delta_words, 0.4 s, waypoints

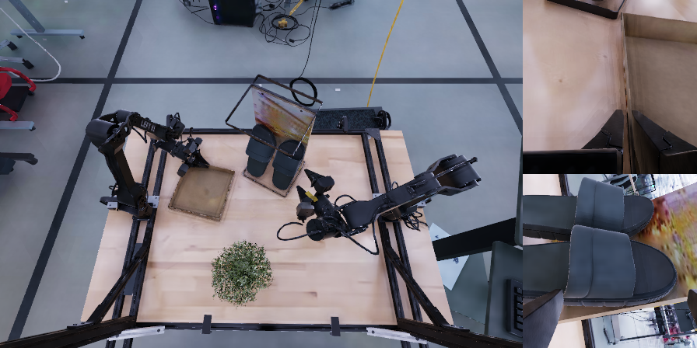R 128 738 309, -45 17 88, 20 -94 28, 79. L -235 913 451, 81 51 -30, -25 -16 -96, 4. Camera 931, -1 91 41, 100 1 0

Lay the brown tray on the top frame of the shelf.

R right 0 open 1 L left 4 up 29 away 2 ccw 2 close 4
